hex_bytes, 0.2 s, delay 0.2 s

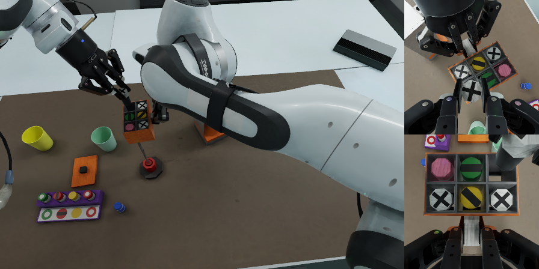R -137 537 376, -34 94 -8, -19 2 98, 19. L -210 447 396, 50 85 -17, -33 0 -94, 26. Camera 810, 0 86 51, 100 0 0

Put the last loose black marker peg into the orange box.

800800800800800800FFF802801809800800800FFF
